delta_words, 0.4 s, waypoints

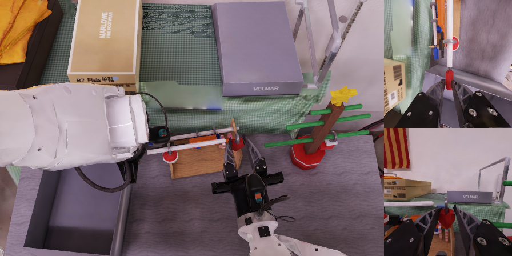R 98 839 371, -17 0 98, 98 0 17, 33. L -127 813 341, -3 98 21, 16 21 -96, 16. Camera 876, 0 90 44, 100 0 0

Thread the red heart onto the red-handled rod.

R left 5 down 1 tipaway 0 close 33 L right 0 close 16
